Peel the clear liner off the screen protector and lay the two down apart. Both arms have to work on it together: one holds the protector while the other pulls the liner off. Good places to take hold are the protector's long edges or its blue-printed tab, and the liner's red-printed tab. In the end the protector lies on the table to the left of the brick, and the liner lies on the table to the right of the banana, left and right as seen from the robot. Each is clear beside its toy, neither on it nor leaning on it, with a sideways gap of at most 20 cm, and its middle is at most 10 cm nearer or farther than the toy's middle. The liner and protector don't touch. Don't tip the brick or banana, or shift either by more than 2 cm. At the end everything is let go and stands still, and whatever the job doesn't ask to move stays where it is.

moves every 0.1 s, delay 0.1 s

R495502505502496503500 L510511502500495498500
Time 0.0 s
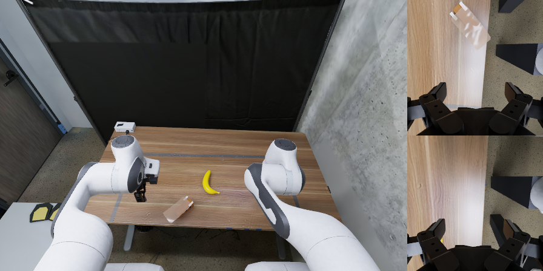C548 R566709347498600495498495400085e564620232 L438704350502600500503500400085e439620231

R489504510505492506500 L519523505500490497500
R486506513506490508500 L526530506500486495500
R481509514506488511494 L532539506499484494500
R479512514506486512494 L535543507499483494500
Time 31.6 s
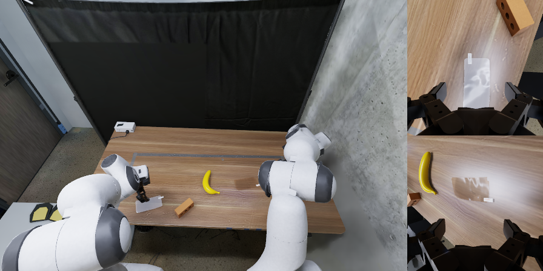C548 R601745397439578487577562515085e571638326 L428746368524597507530500405085e435612274

hold
hold
hold
hold
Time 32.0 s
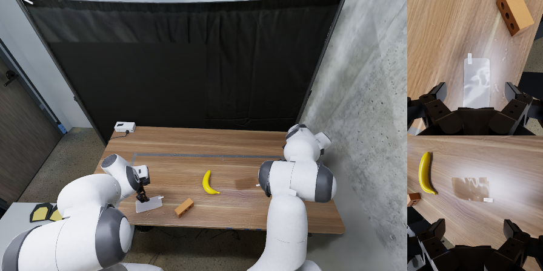C548 R601745397439578487577562515085e571638326 L428746368524597507530500405085e435612274

done
